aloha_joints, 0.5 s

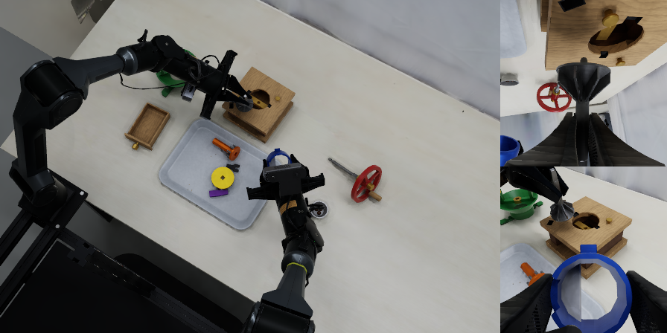R joints 14 84 -27 -54 -33 34, 322 -123 166, 64 61 -47, 69 -73 0, 54. L joints -17 115 -74 -74 45 -59, 415 30 153, 25 -78 -57, 97 17 19, 10. Camera -31 -272 1307, 26 17 -95, 54 -84 0
[-0.295, 2.004, -1.295, -1.287, 0.781, -1.025, 0.10, 0.242, 1.458, -0.479, -0.934, -0.583, 0.590, 0.54]

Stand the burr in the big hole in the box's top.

[-0.247, 2.188, -1.508, -1.317, 0.906, -1.170, 0.00, 0.242, 1.458, -0.479, -0.934, -0.583, 0.590, 0.41]
